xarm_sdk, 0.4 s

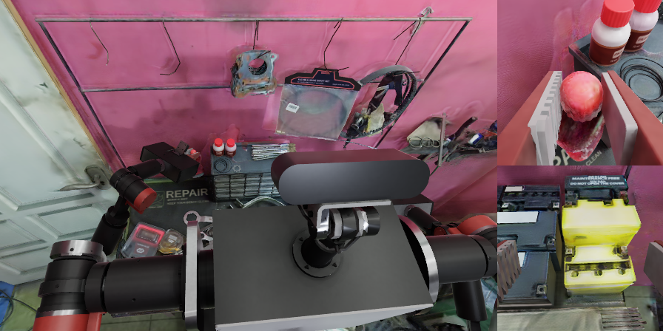R 368 -417 219, 80 -2 -60, -1 -100 3, 70. L 495 214 287, 65 -50 -57, -61 -79 0, 20. Base. Camera -68 134 1045, 55 -11 -83, -9 -99 6
right.set_servo_cartesian([367.7, -416.9, 218.6, 177.5, -52.9, 1.4])
right.set_gripper_position(850)
left.set_servo_cartesian([494.9, 213.6, 287.4, -179.6, -55.1, -38.2])
left.set_gripper_position(247)
base.move(0.0, 0.0, 0.0)

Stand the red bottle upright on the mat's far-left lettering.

right.set_servo_cartesian([367.6, -416.8, 218.5, 177.5, -52.9, 1.4])
left.set_servo_cartesian([494.2, 218.4, 179.7, -179.7, -54.4, -34.0])
left.set_gripper_position(90)
